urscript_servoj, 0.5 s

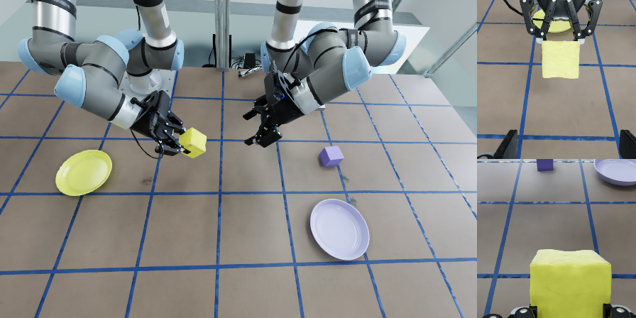R joints 85 -87 120 -119 -48 -97, 457 -96 186, 0 67 -74, 100 1 0, 52. L joints -87 -87 -118 -65 45 91, 452 74 252, 0 -71 -71, -100 -1 0, 88. Camera 814 21 708, -50 6 -86, 2 100 6
servoj([1.4872, -1.5271, 2.1021, -2.0841, -0.8310, -1.6973]) # right
rq_move(104) # right
servoj([-1.5209, -1.5242, -2.0556, -1.1348, 0.7903, 1.5924]) # left
rq_move(0) # left

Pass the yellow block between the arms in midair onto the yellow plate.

servoj([1.2533, -1.5999, 2.0368, -1.8834, -1.1647, -1.9221]) # right
rq_move(223) # right
servoj([-1.4826, -1.4911, -2.0279, -1.2312, 0.7897, 1.6463]) # left
